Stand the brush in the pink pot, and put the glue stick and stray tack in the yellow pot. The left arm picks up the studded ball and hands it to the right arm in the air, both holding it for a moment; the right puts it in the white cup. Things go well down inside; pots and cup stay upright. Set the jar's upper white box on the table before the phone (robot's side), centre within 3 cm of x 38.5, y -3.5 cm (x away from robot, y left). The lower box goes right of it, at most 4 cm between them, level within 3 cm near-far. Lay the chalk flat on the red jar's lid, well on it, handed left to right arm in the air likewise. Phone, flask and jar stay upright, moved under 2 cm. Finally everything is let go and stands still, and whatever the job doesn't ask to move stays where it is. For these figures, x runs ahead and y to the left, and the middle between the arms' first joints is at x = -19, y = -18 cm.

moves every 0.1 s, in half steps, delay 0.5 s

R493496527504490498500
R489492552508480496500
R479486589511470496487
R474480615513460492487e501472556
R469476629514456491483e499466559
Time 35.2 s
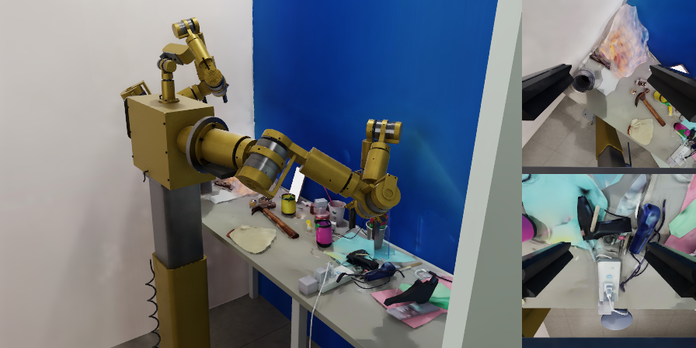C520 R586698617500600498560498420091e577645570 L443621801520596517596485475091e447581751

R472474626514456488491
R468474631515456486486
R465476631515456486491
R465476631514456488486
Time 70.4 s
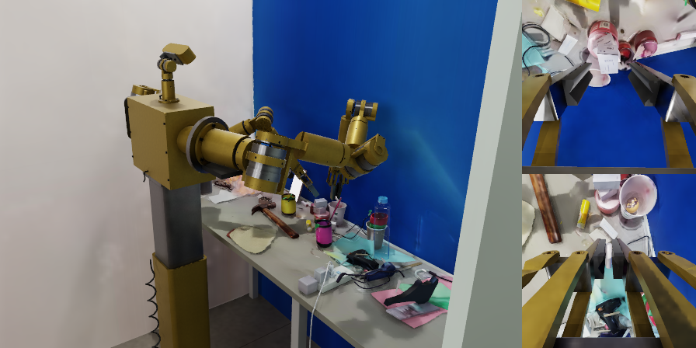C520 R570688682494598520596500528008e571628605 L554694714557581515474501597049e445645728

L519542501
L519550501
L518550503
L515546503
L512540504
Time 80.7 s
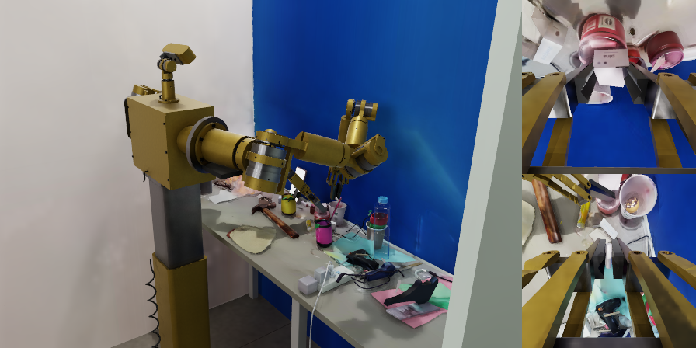C520 R570688682494598520596500528008e571628605 L562713713562575521469499595035e443648724

L502494501
hold
hold
hold
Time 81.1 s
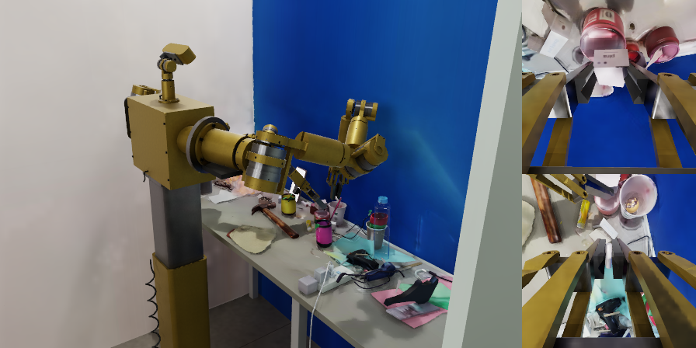C520 R570688682494598520596500528008e571628605 L562708713562575522468499595035e444646725

hold
L498502499499502502490e499502502
L496502495499504502490e498504503
L494500491498506503490e498506503
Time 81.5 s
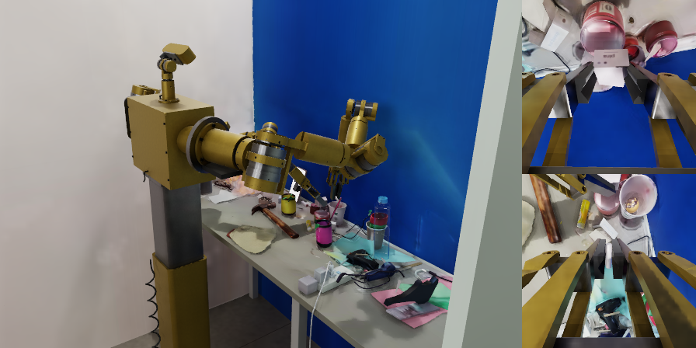C520 R570688682494598520596500528008e571628605 L563706714562575522468499595034e445645726

L488500489498510506490e498506503
L485500487497514508490e496508505
L485498487497516508490e494510505
L484496488496518509490e494510505
L482494491496520509490e492512507
L481492496492520507490e491516508
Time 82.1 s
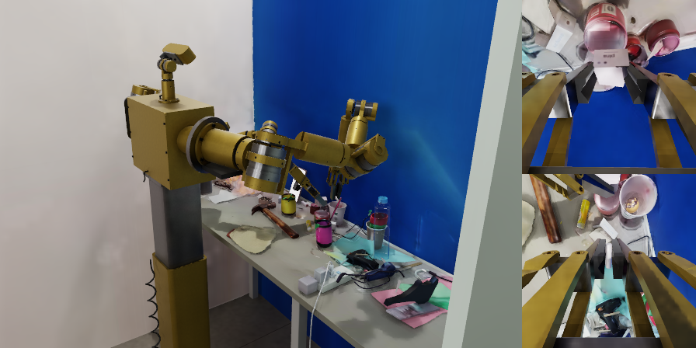C520 R570688682494598520596500528008e571628605 L562705712562576519472499596034e444646726

L480490503494522505490e490518510
L480488510494522505490e492516511
L481488519493522502490e490516513
L481486529494524501490e488518513
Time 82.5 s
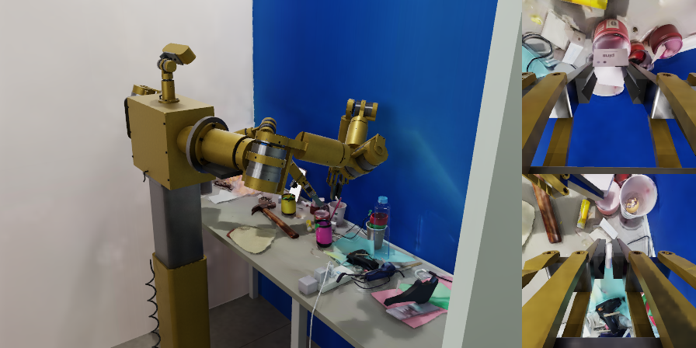C520 R570688682494598520596500528008e571628605 L558704709558581509486499599034e443648727

L481486539493522500490e489516514
L480490545494520498490e489518514
L477492555495518496490e487520515
L475494561496518495490e487518515
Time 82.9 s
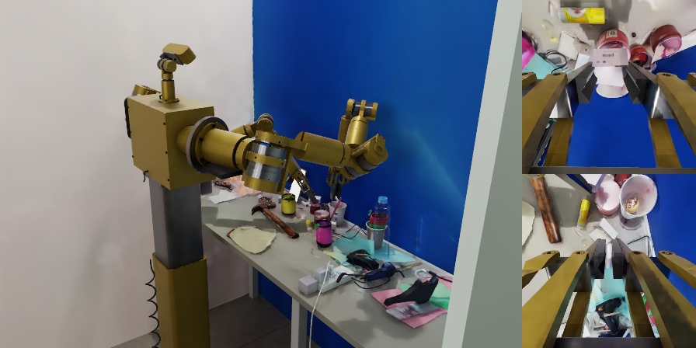C520 R570688682494598520596500528008e571628605 L554701710556583496504502600033e442651729

L473498567496516495490e485518517
L471504570496514495490e487518518
L471506570499512492490e485520517
L469508569499510492490e485520514
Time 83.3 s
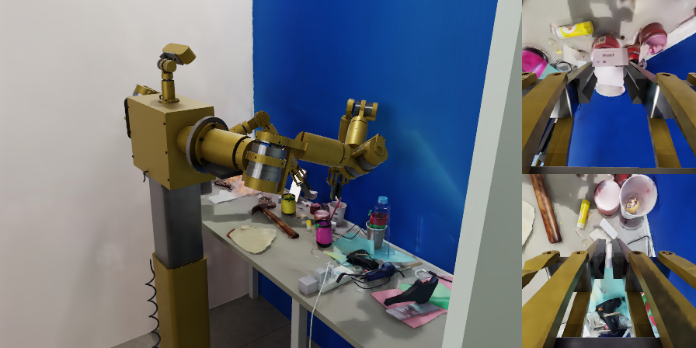C520 R570688682494598520596500528008e571628605 L550698718554582484522505597033e440654732

L466512567500508493490e488516513
L469512562502506494490e488514513
L471512556501506496490e490510513
L473510550501506496490e492508511
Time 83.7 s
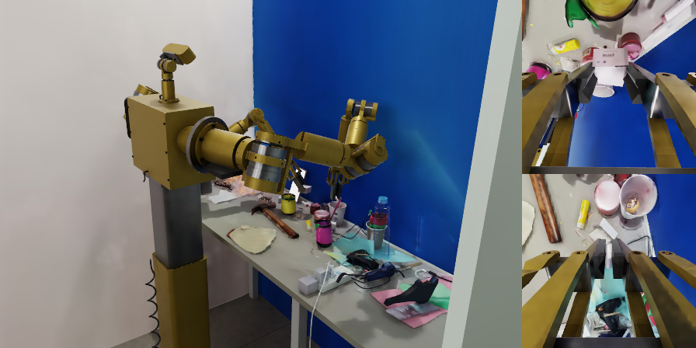C520 R570688682494598520596500528008e571628605 L544698731555580475535505594033e437657736

L477510541501504496490e491510508
L483508530e494508505
L490506517e496506502
L497502508e497504500
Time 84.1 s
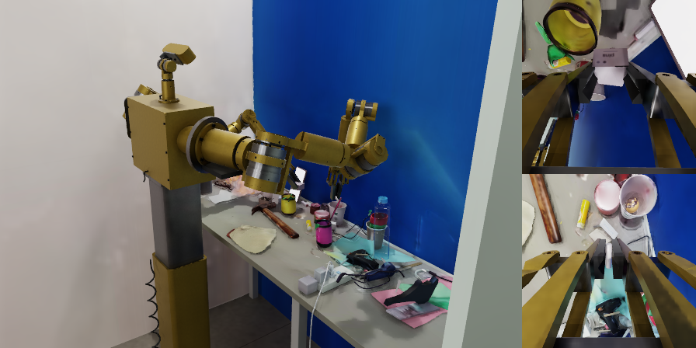C520 R570688682494598520596500528008e571628605 L537699744558577472542501591033e434661738

hold
hold
hold
hold
